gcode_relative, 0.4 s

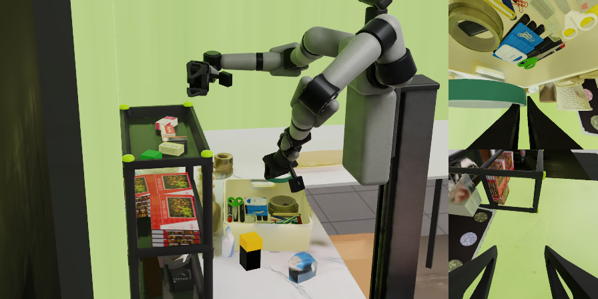R 470 -259 430, 43 90 -11, 0 12 99, 58. L 251 -124 166, 29 -57 -77, 88 48 -2, 8. Camera 753 1793 1003, -17 -92 -35, -98 19 0

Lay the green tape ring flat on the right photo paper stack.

T1 G91 G1 X0.0 Y0.0 Z0.0 A0.0 B0.0 C0.0 S58.8
T2 G91 G1 X36.7 Y69.7 Z57.0 A0.0 B0.3 C14.7 S0.0
